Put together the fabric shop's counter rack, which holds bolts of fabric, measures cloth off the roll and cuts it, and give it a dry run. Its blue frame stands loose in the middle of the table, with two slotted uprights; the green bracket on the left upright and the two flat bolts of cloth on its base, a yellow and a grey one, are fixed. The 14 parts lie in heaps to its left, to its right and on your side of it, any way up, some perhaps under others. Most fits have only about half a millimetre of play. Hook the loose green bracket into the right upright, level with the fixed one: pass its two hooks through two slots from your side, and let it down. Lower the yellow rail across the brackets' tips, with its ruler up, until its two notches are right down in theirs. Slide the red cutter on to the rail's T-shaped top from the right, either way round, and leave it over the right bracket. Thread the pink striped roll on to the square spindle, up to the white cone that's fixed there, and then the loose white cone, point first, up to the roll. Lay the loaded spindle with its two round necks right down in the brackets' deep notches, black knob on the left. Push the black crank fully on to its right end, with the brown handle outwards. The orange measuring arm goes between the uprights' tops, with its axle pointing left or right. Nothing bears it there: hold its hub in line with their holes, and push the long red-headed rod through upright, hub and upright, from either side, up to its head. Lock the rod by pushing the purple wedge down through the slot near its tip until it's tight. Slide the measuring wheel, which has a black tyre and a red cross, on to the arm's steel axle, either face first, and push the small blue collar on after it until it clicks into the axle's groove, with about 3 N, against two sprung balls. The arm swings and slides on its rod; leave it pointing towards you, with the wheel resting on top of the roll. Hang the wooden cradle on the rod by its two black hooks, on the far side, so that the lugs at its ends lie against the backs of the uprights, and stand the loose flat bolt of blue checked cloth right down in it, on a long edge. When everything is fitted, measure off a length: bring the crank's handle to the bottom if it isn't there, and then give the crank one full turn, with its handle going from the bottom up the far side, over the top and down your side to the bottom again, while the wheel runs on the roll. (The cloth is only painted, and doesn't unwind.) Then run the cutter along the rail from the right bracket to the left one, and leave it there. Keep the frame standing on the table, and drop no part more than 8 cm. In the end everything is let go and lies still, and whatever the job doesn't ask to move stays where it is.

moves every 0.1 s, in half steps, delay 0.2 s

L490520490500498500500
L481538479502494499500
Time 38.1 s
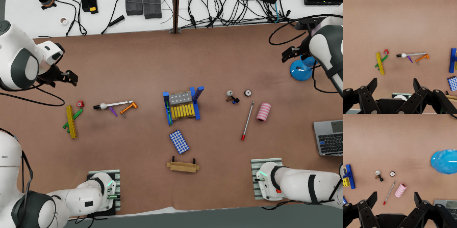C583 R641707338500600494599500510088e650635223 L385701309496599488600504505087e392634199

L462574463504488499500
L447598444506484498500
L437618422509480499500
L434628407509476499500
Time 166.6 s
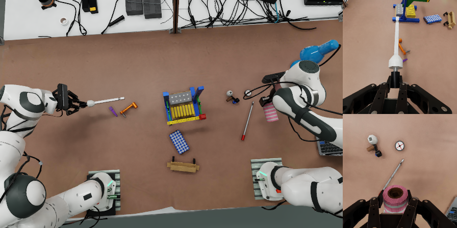C583 R631751296507598481596499529057e653631204 L381757298555584502514493401023e384635204

R423338521509408474490 L664398477484492452490
R419338527508408473490 L662398479483494451490
R415338532508410470490 L661398480482494452490
R412338538511412466490 L659398481482496452490
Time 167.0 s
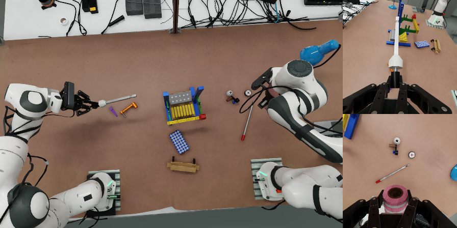C583 R618727294520598493571491570057e654630195 L405743295572569497512483402023e388634199

R407340544512416465490 L659398481480498453490
R402342548513418462490 L659396481479498451490
R397344551514420461490 L657396482479500451490
R390348559515424458490 L657394482479502451490
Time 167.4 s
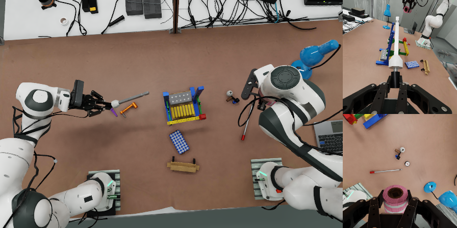C583 R604704295532594511530479593057e653630193 L428730291586551491506472404023e390633196

R383354563517428457490 L656394483477504453490
R377356565517432457490 L654394484476504451490
R371358567518434456490 L654394484474506452490
R368358566520438455490 L652396488473506450490
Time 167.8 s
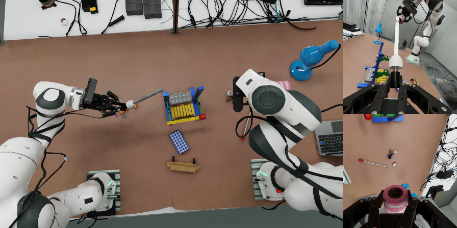C583 R591684297538587531491470595057e651630193 L448718287593532484497464407023e392633196

R367356564524442454490 L651398491473508450490
R365356561527444455490 L651400494473510450490
R364356557529448454490 L650400496472512452490
R365354551530452455490 L649398502471514450490
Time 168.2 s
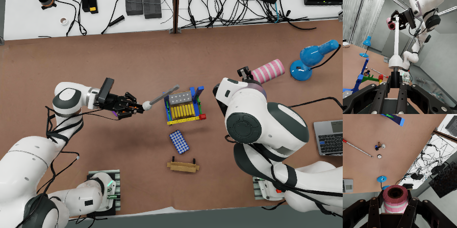C583 R572660302539572558448466578057e643631199 L473702281597506477482456412023e395633197

R370352543534456455490 L645396507472516452490
R372350539537458455490 L643398511472516452490
R388358531539464458490 L625410516475514456490
R399366526539470461490 L608420520477512460490
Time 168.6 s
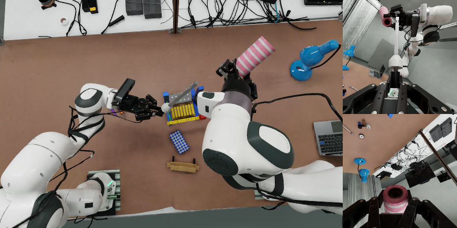C583 R554637305534551579421470553057e635632204 L495689276594483470465452419023e398635203

R418392522536476468490 L582434524480510468490
R430414519535482473490 L564442529482508471490
R445466516525490483490 L548450530484506477490
R453506513515494490490 L539456532486504480490
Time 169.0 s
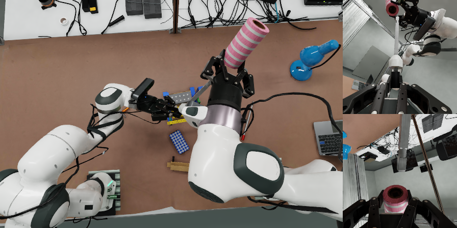C583 R542618304527529592409478534057e631634205 L511680273588467465453453426023e401637210

R462522516510498493490 L526464531487502485490
R470516520509500496490 L516470530489500488490
R477506523509500499490 L509474530490498490490
R481500525508500502490 L506476530490498490490
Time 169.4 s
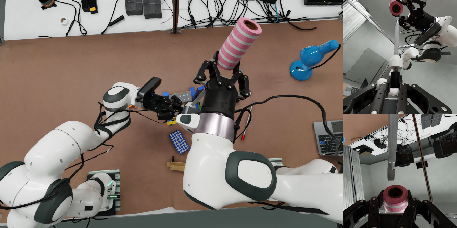C583 R538617302525522594406482529057e630634205 L516677273585461464448453428023e403639214

R481498525508500502490 L506478530490498490490
R481498525508500502490 L508478529490498490490
R483500524507502503490 L507484524493500493490
R486502519 L505490518497500495490
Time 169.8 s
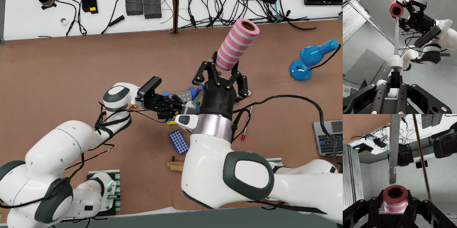C583 R537617302525521594406483529057e630634205 L516676274584460465448453429023e403639215

R490500514 L502496511
R496496508 L501498504
R501492502
R503494498 L499498496
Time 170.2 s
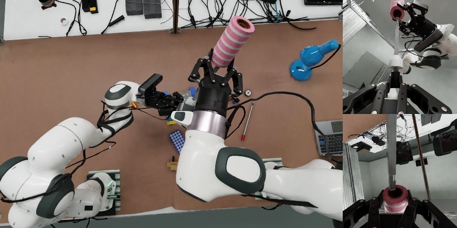C583 R535618305526518595406482529057e628635207 L517674277583456466446453430023e403641217

R503496498 L499498496
R502502496 L499498496
R502504496 L498500497
R502504496
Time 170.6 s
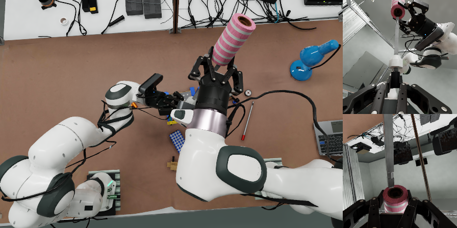C583 R535617306525519595406480529057e627635207 L517674277583455466446453430023e403641218

R503504498
R503504498
R504504499
R503504498
R502504499
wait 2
L499504498
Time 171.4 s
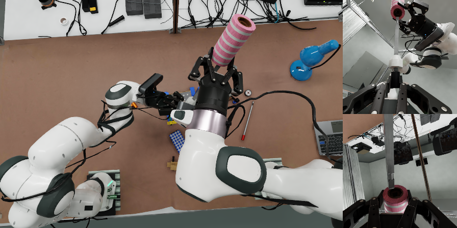C583 R535617305526519595406480529057e627635207 L517674277583455466446453430023e403641218

L499504498
L499504498
hold
hold
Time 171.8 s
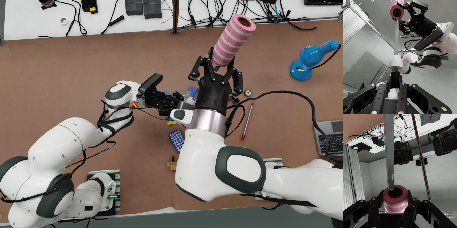C583 R535617305526519595406481529057e627635207 L517673277583456466446453430023e403641217

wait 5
R505500497501498502490
R509500492
R510500490505498504490
R514498488505498504490
R514498488505498507490
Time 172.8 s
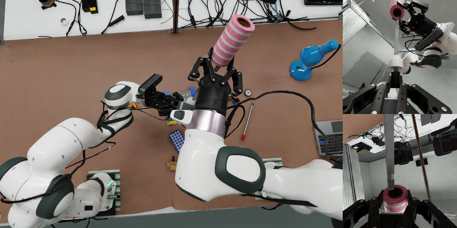C583 R535618305526519595406481529057e628635207 L517674277583456466447453430023e403640217

R514496488506498508490
R509498492506498508490
R505500494504498509490
R505500497503498508490
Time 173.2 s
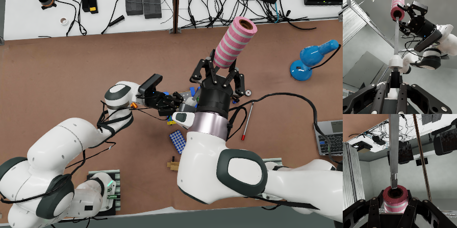C583 R536617304526518595406482529057e629634206 L517674277583456466447453430023e403640217

R503500498503498508490
R503500498503498508490
R503500498502498506490
hold
